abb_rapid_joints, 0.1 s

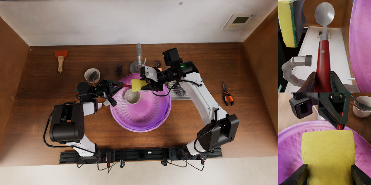R joints 19 98 90 -60 -49 -63, 323 -10 255, 0 79 -61, 100 1 1, 44. L joints 2 104 36 73 78 82, 348 98 195, 25 -97 2, -9 -5 -100, 16. Camera 28 25 915, 36 -2 -93, -3 -100 1
T_ROB_R: MoveAbsJ [18.6,98.3,89.7,-59.7,-48.7,-63.1], vmax, fine, tool0;
T_ROB_R: g_MoveTo 43.7;
T_ROB_L: MoveAbsJ [1.6,104.0,35.9,73.0,77.6,82.2], vmax, fine, tool0;
T_ROB_L: g_MoveTo 15.9;

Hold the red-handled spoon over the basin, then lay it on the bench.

T_ROB_R: MoveAbsJ [18.8,98.7,90.1,-59.9,-50.5,-63.3], vmax, fine, tool0;
T_ROB_R: g_MoveTo 33.5;
T_ROB_L: MoveAbsJ [1.6,104.4,35.5,72.7,77.7,82.7], vmax, fine, tool0;
T_ROB_L: g_MoveTo 0.0;
